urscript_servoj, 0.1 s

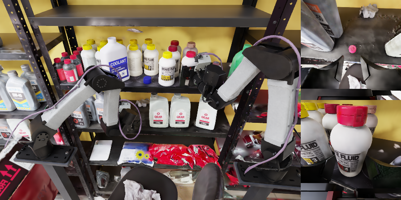R joints 38 108 39 75 16 -3, 412 -138 49, 92 37 11, 37 -93 2, 86. L joints -49 150 48 65 -51 -30, 348 183 -251, 92 13 -38, 13 -99 -1, 50. Camera -381 -48 460, 80 10 -59, 12 -99 -1
servoj([0.6665, 1.8827, 0.6887, 1.3062, 0.2870, -0.0498]) # right
rq_move(2) # right
servoj([-0.8593, 2.6217, 0.8399, 1.1271, -0.8903, -0.5205]) # left
rq_move(108) # left

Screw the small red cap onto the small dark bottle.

servoj([0.7057, 1.7213, 0.5514, 1.2963, 0.3510, -0.0571]) # right
rq_move(0) # right
rq_move(109) # left
